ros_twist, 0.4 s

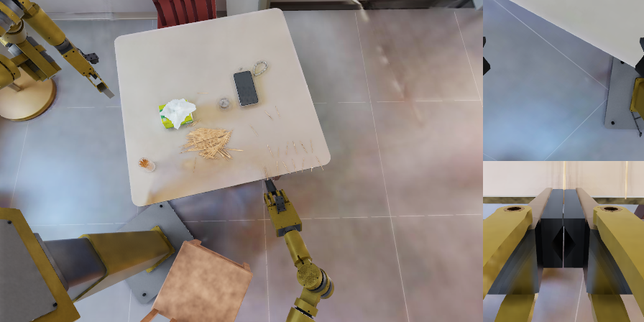R 615 -171 22, 32 70 -64, 90 -43 -1, 0. L 353 480 134, 1 -2 -100, 2 -100 2, 90. Camera 431 -220 952, 17 19 -97, 78 -63 1

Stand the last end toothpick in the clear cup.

right_twist: {linear: {x: 0.001, y: 0.001, z: 0.008}, angular: {x: 0.02, y: 0.00, z: 0.00}}
right_gripper: {position: 0.000}
left_twist: {linear: {x: 0.000, y: 0.000, z: 0.000}, angular: {x: 0.00, y: 0.00, z: 0.00}}
left_gripper: {position: 0.090}
